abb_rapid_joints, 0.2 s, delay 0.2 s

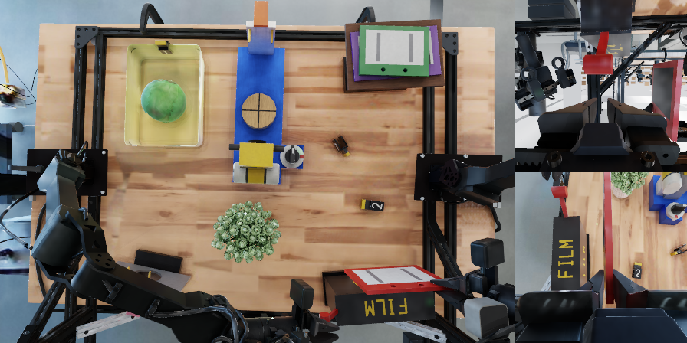R joints 70 74 80 -84 26 64, -189 -310 250, -2 48 -88, 100 6 1, 7. L joints -32 132 112 1 -25 -8, -293 -138 210, -10 -94 -31, 99 -11 0, 9. Camera -14 -5 737, 3 2 -100, 2 -100 -2
T_ROB_R: MoveAbsJ [70.2,74.1,79.8,-84.3,26.5,63.6], vmax, fine, tool0;
T_ROB_R: g_MoveTo 6.9;
T_ROB_L: MoveAbsJ [-32.5,132.5,111.8,1.3,-25.2,-8.0], vmax, fine, tool0;
T_ROB_L: g_MoveTo 9.4;

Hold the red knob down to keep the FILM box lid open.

T_ROB_R: MoveAbsJ [70.6,73.9,79.2,-84.0,25.1,63.6], vmax, fine, tool0;
T_ROB_R: g_MoveTo 0.0;
T_ROB_L: g_MoveTo 8.3;
